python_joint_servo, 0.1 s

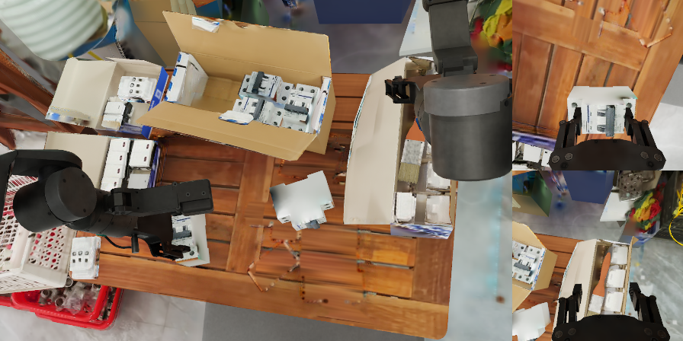R joints 75 68 -100 -122 113 18 -52, 427 -228 225, 57 5 -82, 8 -100 0, 61. L joints -86 45 137 -114 -65 34 3, 260 145 72, 4 -21 -98, -98 -20 0, 52. Camera 126 -187 839, 28 26 -92, 6 -97 -25
right.servo_j([1.305, 1.184, -1.750, -2.133, 1.979, 0.317, -0.916])
right.gripper.move(0.061)
left.servo_j([-1.497, 0.793, 2.392, -1.989, -1.141, 0.595, 0.046])
left.gripper.move(0.052)

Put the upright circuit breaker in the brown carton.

right.gripper.move(0.060)
left.servo_j([-1.502, 0.795, 2.390, -1.992, -1.143, 0.598, 0.044])
left.gripper.move(0.038)
